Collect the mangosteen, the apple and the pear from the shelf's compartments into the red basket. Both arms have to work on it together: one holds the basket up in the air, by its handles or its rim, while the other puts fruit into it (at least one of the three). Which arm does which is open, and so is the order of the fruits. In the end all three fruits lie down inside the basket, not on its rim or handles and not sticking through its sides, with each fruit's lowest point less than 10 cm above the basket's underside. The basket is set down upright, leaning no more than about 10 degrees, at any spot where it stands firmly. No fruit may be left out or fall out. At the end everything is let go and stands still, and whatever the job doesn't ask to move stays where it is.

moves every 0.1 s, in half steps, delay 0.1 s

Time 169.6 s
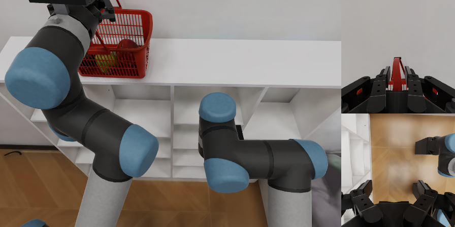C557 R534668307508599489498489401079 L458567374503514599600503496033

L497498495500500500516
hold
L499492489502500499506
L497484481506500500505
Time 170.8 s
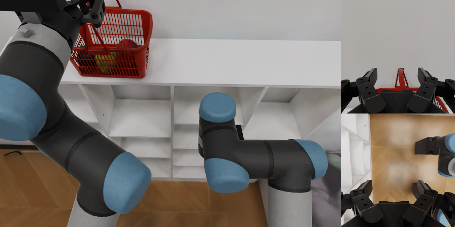C557 R534668307508599489498489401079 L455556360503501600600502497071

hold
hold
hold
hold
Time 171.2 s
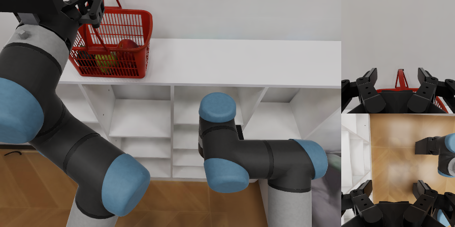C557 R534668307508599489498489401079 L455555359504501600600502496071

hold
hold
hold
hold
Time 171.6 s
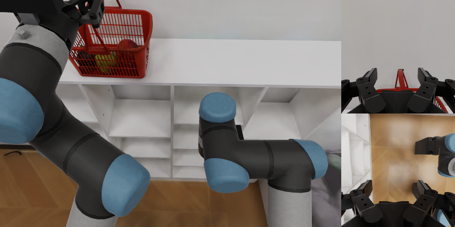C557 R534668307508599489498489401079 L455555359504501600600502496071

hold
hold
hold
hold
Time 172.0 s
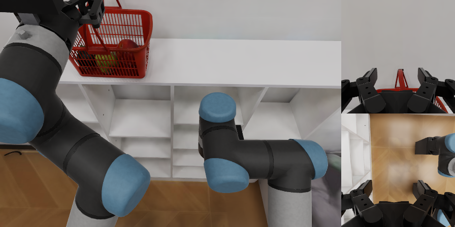C557 R534668307508599489498489401079 L455555359504501600600502496071

done
